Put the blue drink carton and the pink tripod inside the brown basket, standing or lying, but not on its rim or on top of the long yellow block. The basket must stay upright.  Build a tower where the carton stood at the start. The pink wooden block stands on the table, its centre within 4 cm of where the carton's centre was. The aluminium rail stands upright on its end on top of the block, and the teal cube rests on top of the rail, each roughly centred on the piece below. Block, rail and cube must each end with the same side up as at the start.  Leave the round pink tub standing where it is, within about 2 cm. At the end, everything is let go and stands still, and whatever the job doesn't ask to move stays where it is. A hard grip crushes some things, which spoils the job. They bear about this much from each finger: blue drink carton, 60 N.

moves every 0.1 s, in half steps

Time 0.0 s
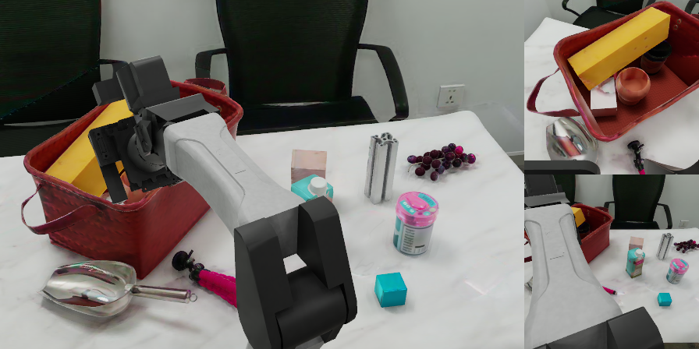C537 R457653443462567564586499552074

R529504508498500498500
R556508518496498497500
R576512522495496495500
R578514519493490493500
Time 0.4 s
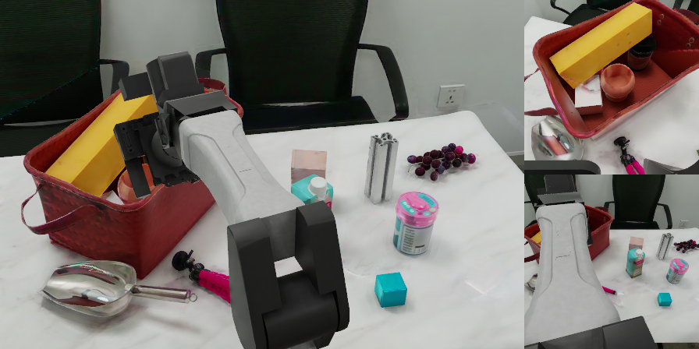C537 R464654447465568565588499548074

R573514516495486495500
R568514517495484495500
R568520519493482495500
R568524521491482495500
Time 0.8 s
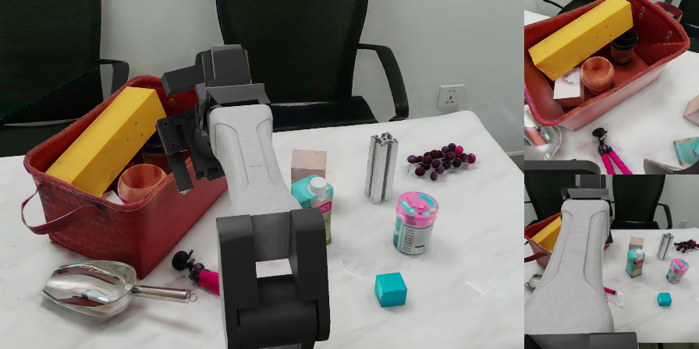C537 R480654450466570563587498549074

R566528523491482495500
R568528523491482495500
R569526525491482495500
R569524525493484495500
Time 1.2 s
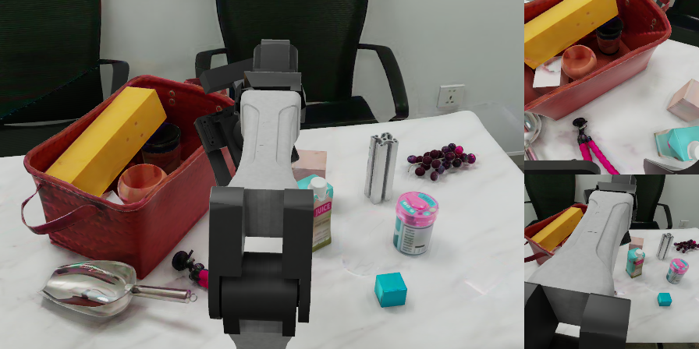C537 R493657454467573559586498551074

R571524526493484495500
R573526526492484497500
R573526528492486497500
R573528528492486497500
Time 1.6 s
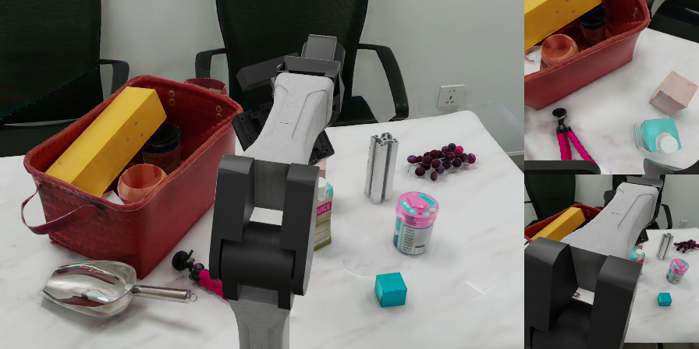C537 R506658458467576556585498553074

R571526526492486497500
R569526525492486497500
R548524519494488497500
R540524515496488499500
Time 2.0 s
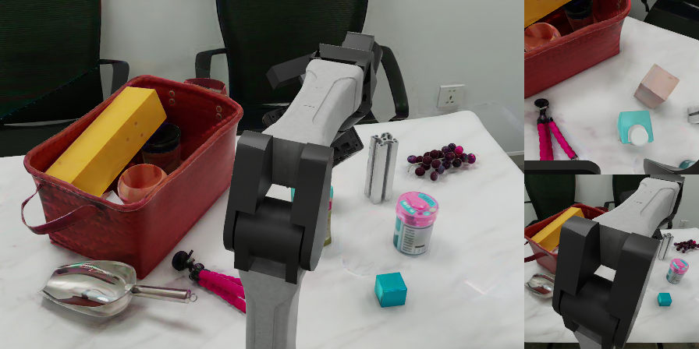C537 R517659461467578553583497556074

R535524513494490501500
R539524513494492501500
R533526512494494501500
R527526510494494501500
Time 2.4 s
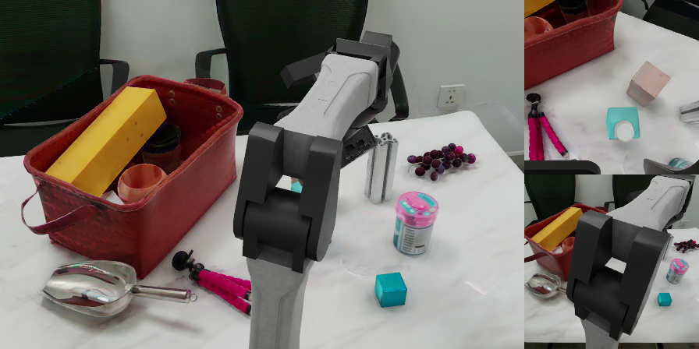C537 R522660463467579552582496557074

R521524507494494503500
R520524505494494503500
R520526505494496503500
R519526507494496503500
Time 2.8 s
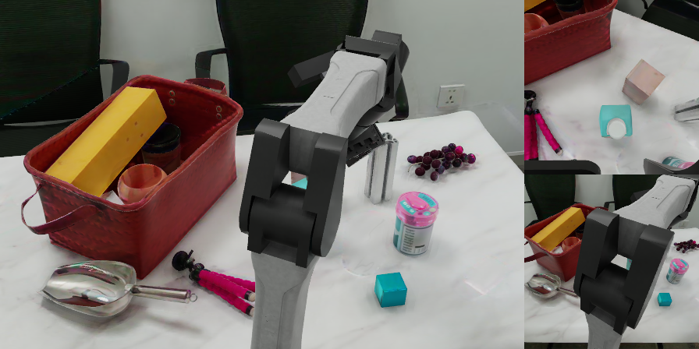C537 R525660464467579551581496558074

R518526504492496503500
R512526504491496505500
R508524501493496505500
R504524501493498505500
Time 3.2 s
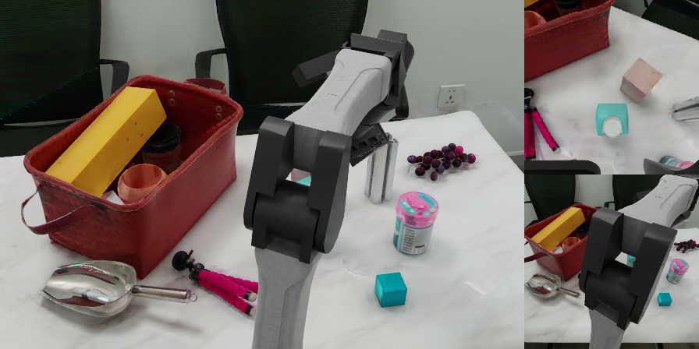C537 R527660464467580550581496559074

R504524501493498505500
R502524500493498505500
R502524500493498505500
R502522498494498503500
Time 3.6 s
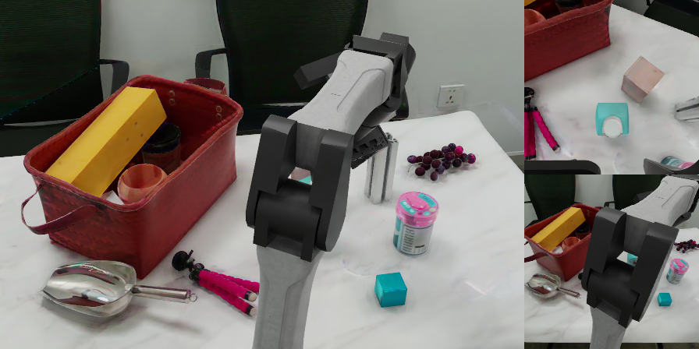C537 R527662465466580549580498559074

R502514498
R500506498
hold
hold
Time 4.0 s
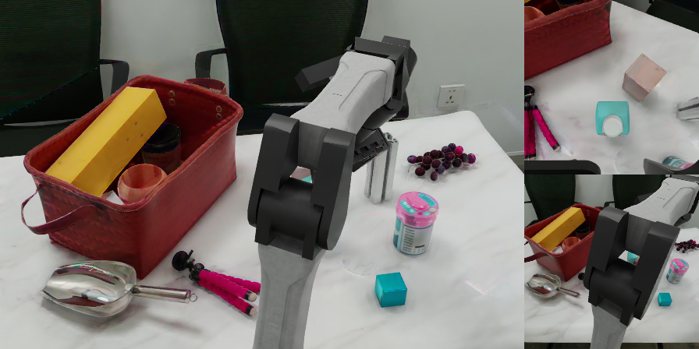C537 R527663464465581548580499560074

R489522519
R479542539
R477548539
R464564525491502505500
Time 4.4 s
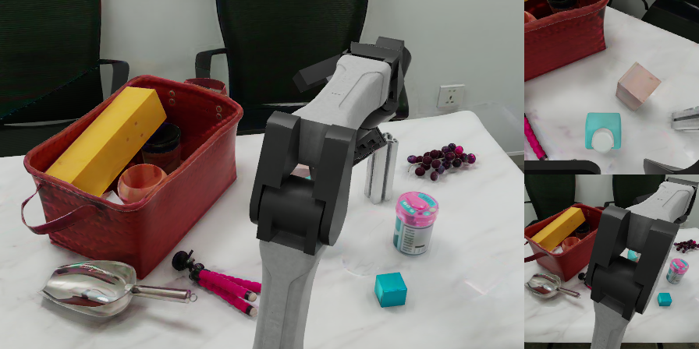C537 R527666471466579551580496561074

R468566516490504503500
R470562512490504503500
R477550503490504503500
R482546502490504501500
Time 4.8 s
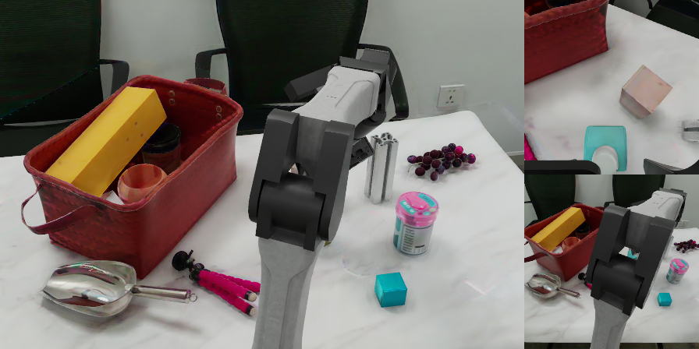C537 R523672474464579550580498561074

R484542502492504499500
R482542502492504499500
R482542500490504499500
R484540498490504499500
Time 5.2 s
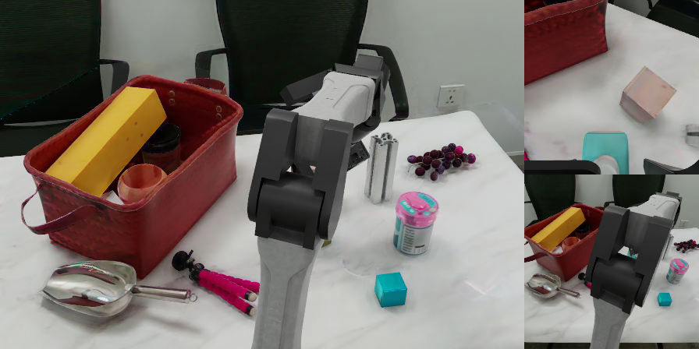C537 R522675476464579551580497560074

R486540498490504499500
R484540498492504499500
R484540498492504499500
R487534494490504499500
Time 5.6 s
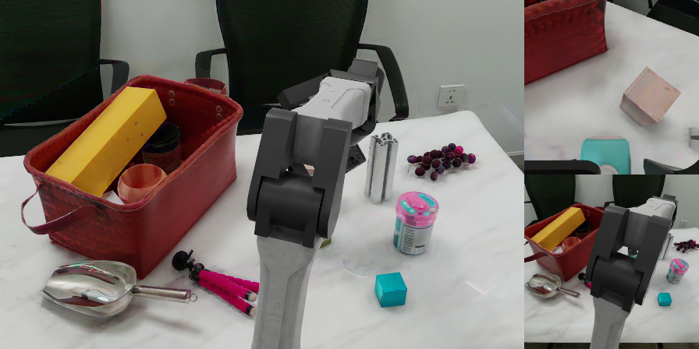C537 R521677477465578551580497560074

R489528492490502499500
R493524493492502499500
R493522493492502499500
R493520493492502499500
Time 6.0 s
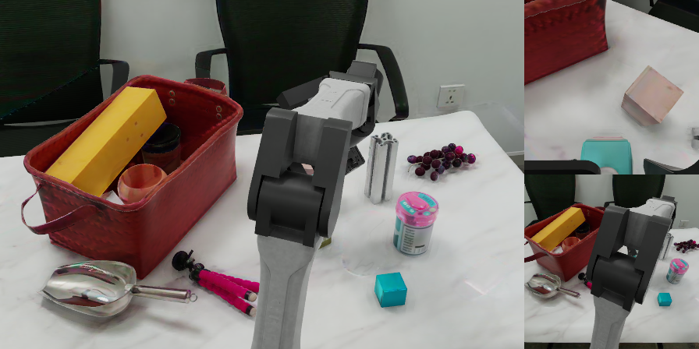C537 R520679477464579550580498560074

R493520493494502499500
R493518493494502499500
R495512493
R498504498
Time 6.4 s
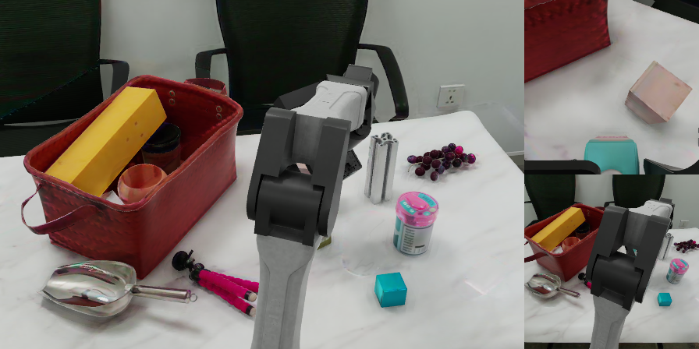C537 R519681476465580548580500560074

hold
hold
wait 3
R500500500500500500492
R500500500500500500492
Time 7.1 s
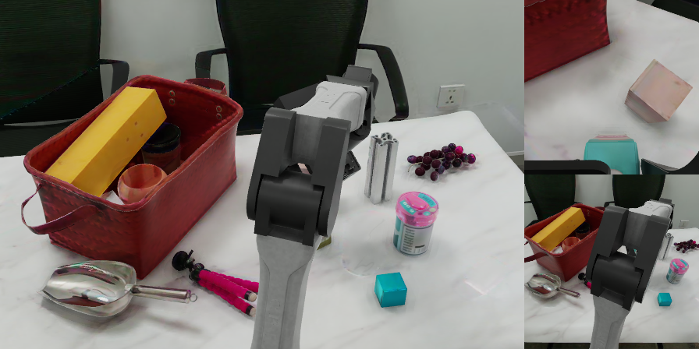C537 R520681476465581548581500559066

R500500500500500500483
R500500500500500500483
R500500500500500500483
R500500500500500500490
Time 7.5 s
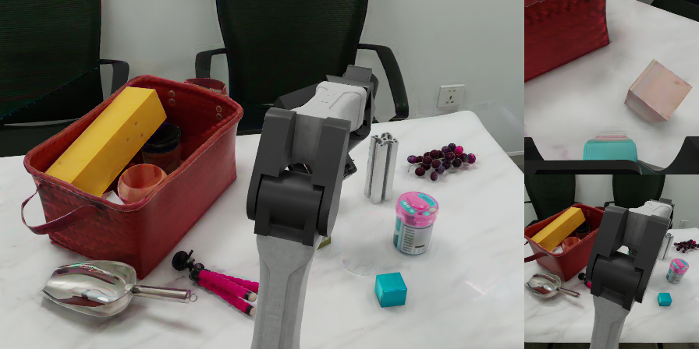C537 R520681476465581548581500559049

R500500500500500500491
R500498500500500500492
R500500500500500500492
R500498500500500500492
R496460499
R492422501502498498490
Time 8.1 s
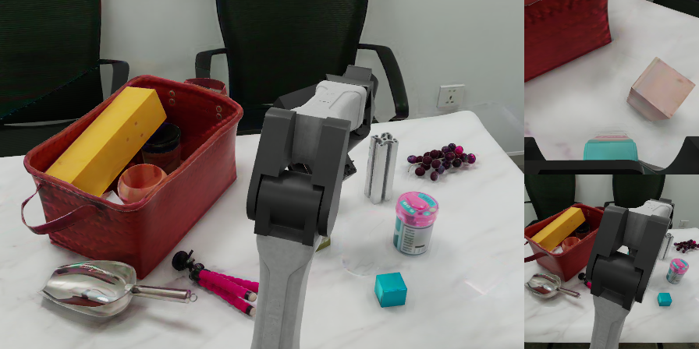C537 R519680474465582545581503559048

R478378515508498497490
R467348538521496495490
R454338542525496495490
R451344538525496497490
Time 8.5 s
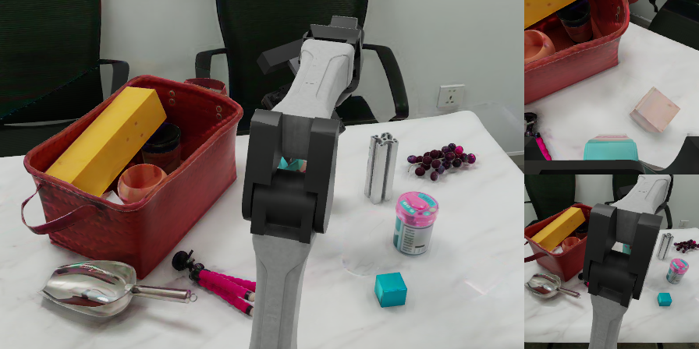C537 R514662476465581547579499561047

R449354534527498498490
R447358531529498498490
R431368521529496498490
R413376515531492498490
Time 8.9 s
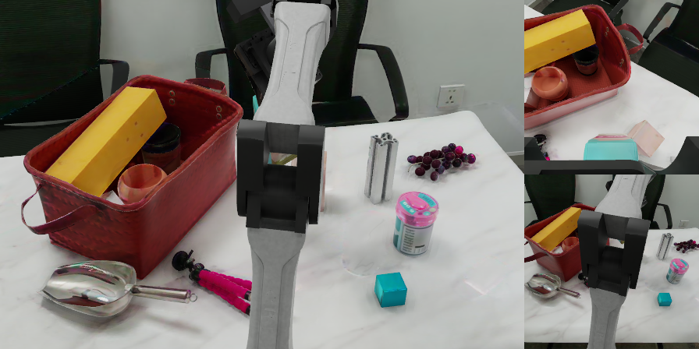C537 R504641481464575556576489564047

R408414508525490497490
R411446504520490499490
R419470503516492498490
R448474495512496498490
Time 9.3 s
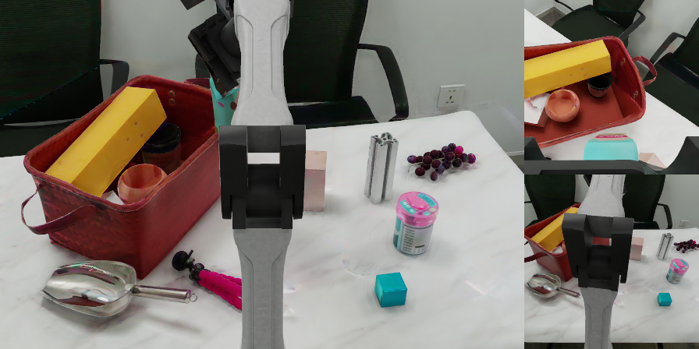C537 R485635485459570559570482570047

R456460500516496498490
R453444518524496499490
R445444533528494502490
R452450526522494503490
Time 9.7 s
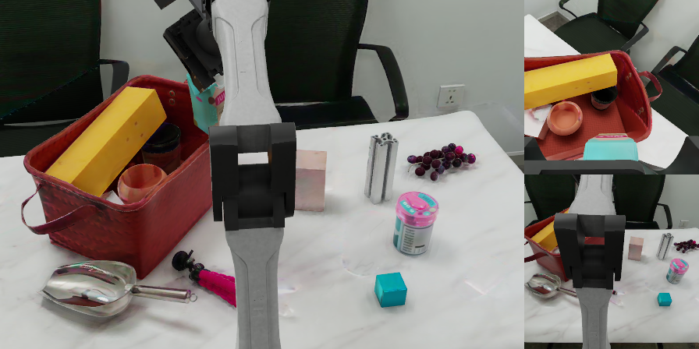C537 R478633488458567561567477571047

R452466540520494503490
R453482552520494501490
R445486563522492501490
R460484539516494500490
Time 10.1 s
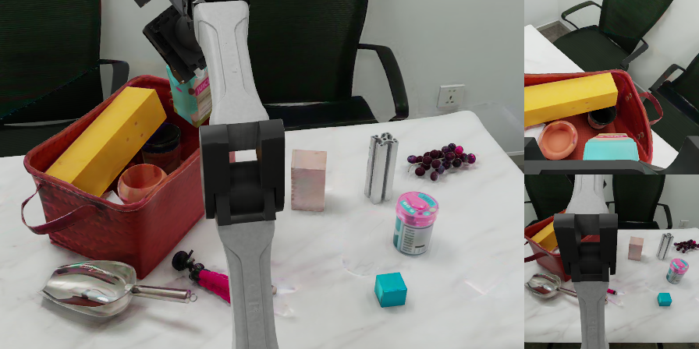C537 R467634497454562564563472572047

R472502529508492499490
R481516524504492499490
R480524528504490497490
R485544520497488494490
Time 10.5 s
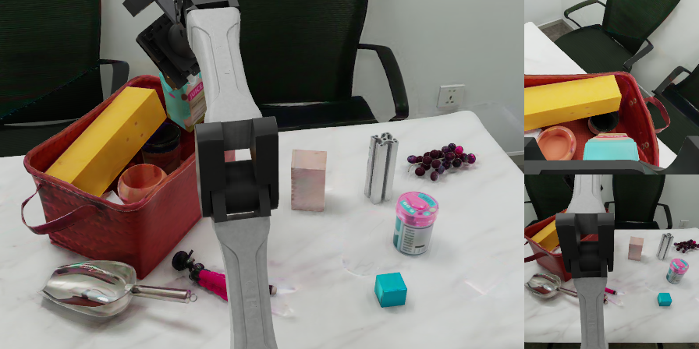C537 R464639500453563562561472574047

R490564511487488492490
R495566505485488492490
R497570508485490494490
R494560513489492494490
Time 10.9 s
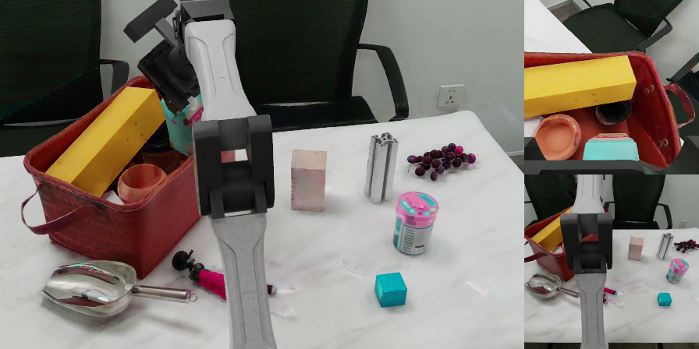C537 R464654502455572553557477579047

R494552511491492495490
R494562515488494496490
R493554521494498497490
R493542521496498497490
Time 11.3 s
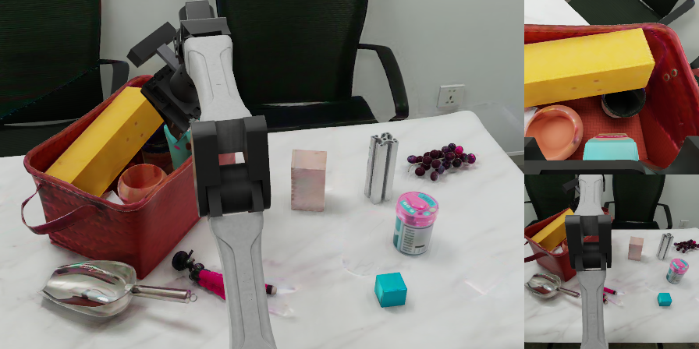C537 R464667503457578545555484582047

R494516517
R496518516500500500490
R496512516
R498506518504502501490
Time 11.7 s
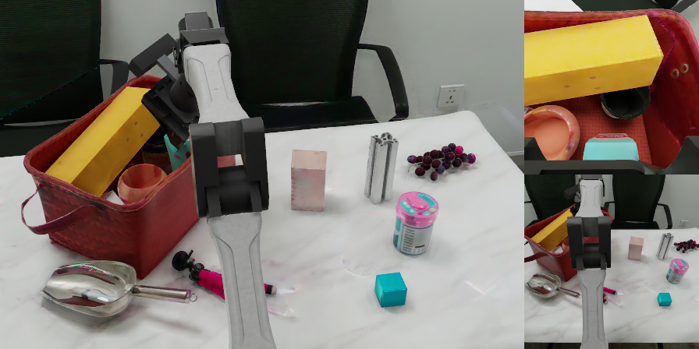C537 R463673505457580543555486582047

R498510514
R499516510498502498490
R499516510
R496512512
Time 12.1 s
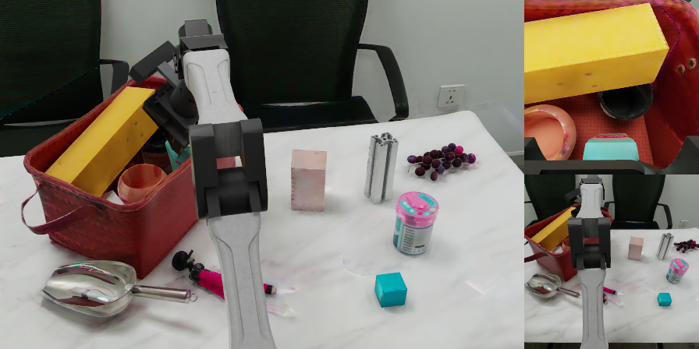C537 R463678506458581542555487582047

R496502512
R496498512504502501490
R497502508
R497502506
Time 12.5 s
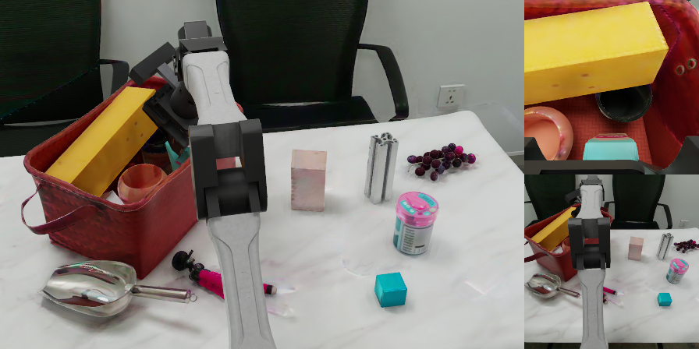C537 R463678507459581542556486582047

R497500506
R497498506
R497494506
R497492506
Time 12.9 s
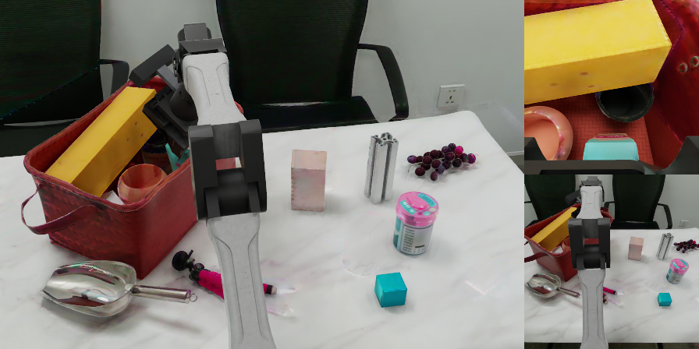C537 R463679507459581542556486582047

R497492506
R499492506
R499492506
R499490506
R499490504
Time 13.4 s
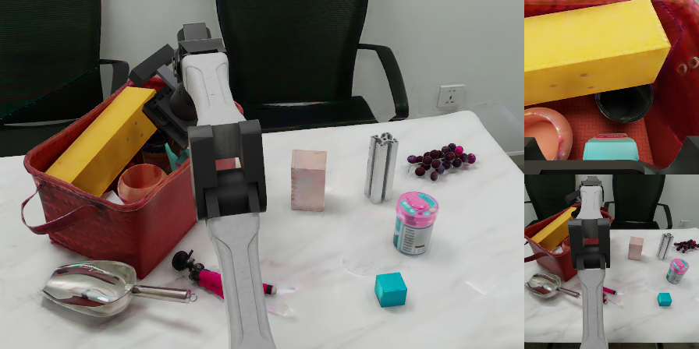C537 R463679507459581542556486582047

R500492502
R500496502
R500496500
hold
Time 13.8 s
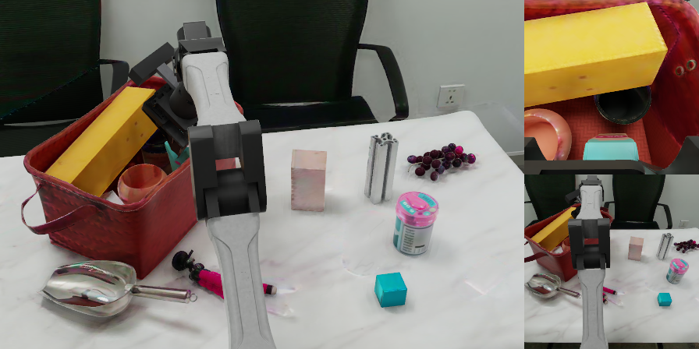C537 R463678508459580543556485581047

hold
hold
hold
R500498498498500500527
R500500498498500500527
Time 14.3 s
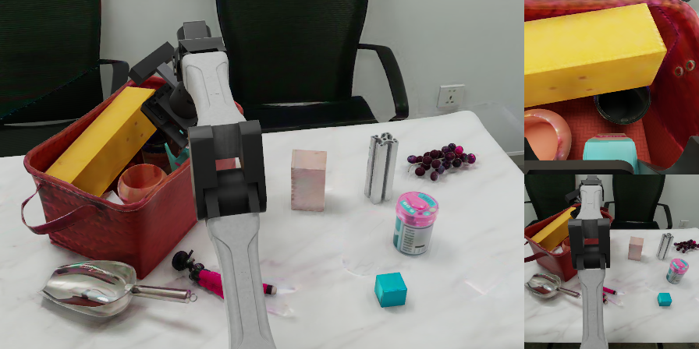C537 R463678508459580544556485581064

R500500500498500500519
R501510496
R501512496
R501514496
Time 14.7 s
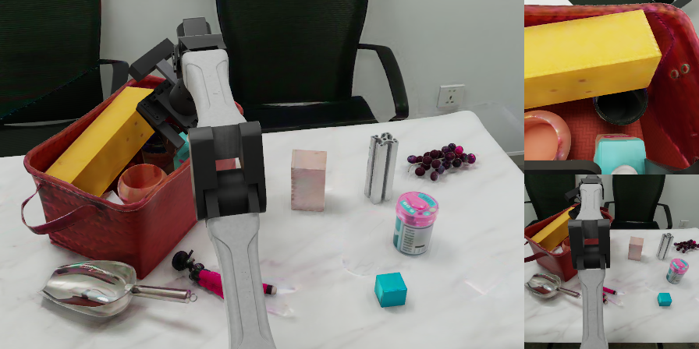C537 R463677508459580544556485581074

R500512498
R513480490502500502500
R524446483506500503500
R531414466508500503500
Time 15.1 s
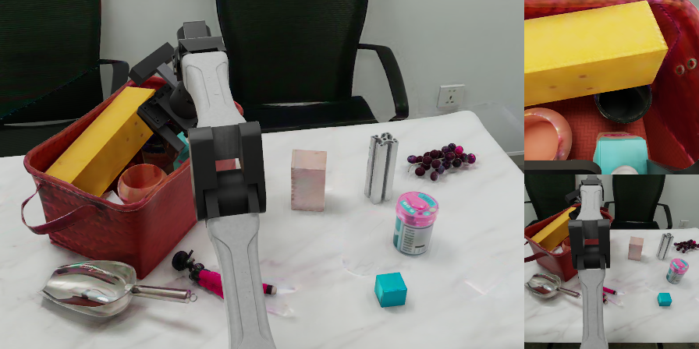C537 R463678507459581542556486582074

R531376452509500505500
R535366438509500507500
R533368432509500507500
R530382427505498507500
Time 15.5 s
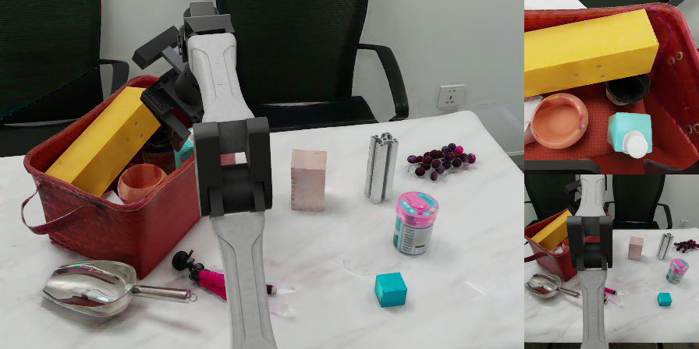C537 R467666497459582540557489581074

R532410415497498506492
R533432418495498505492
R538444414495498505483
R540458413495498505483
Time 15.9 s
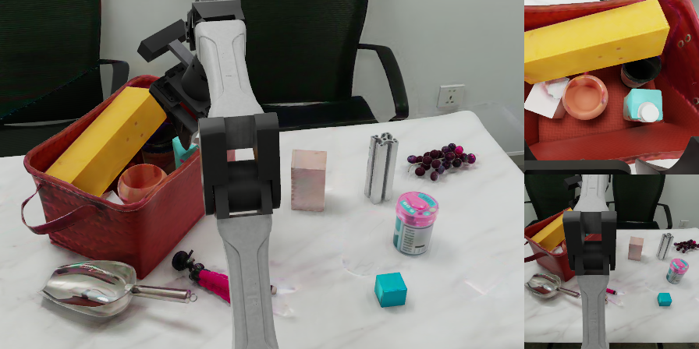C537 R472660485459585534558496581048

R541470409495498505484
R539480408495498505500
R538494414496498503500
R535502420497498504500
